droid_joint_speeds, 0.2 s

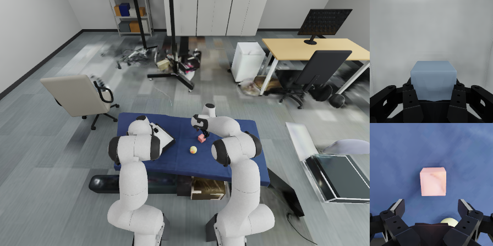R joints 11 35 1 -99 10 132 11, 647 -99 103, -5 12 -99, -78 -62 -4, 85. L joints -11 29 19 -120 -18 147 18, 577 333 61, 1 -2 -100, -67 -75 0, 43. Camera -94 12 1149, 64 2 -77, 3 -100 -1

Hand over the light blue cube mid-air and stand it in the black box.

[0.07, 0.03, -0.05, 0.01, -0.08, 0.03, 0.07, 0.00, 0.02, 0.05, -0.02, 0.02, -0.02, 0.02, 0.01, 0.96]
